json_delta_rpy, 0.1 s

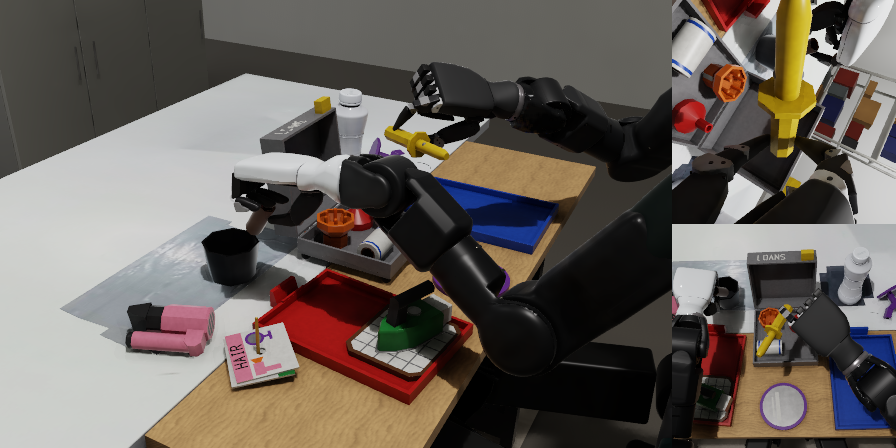R 475 24 199, 72 50 -47, 22 49 85, 18, tips 21 72 204, 16 113 201, 3 68 134, -20 76 137, -43 84 138. L 593 195 118, 55 -15 -82, 84 5 55, 21, tips 6 90 184, 10 134 180, 20 97 133, 42 104 129, 65 111 125. Camera 57 906 578, 45 -76 -48, -86 -51 1

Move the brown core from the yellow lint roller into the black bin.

{"right": {"position": {"x": -0.3, "y": 0.2, "z": 0.2}, "grip": 0.08}, "left": {"position": {"x": 9.3, "y": -0.2, "z": -5.5}, "rotation": {"roll": 1.2, "pitch": 2.8, "yaw": 0.1}, "grip": 0.11}}
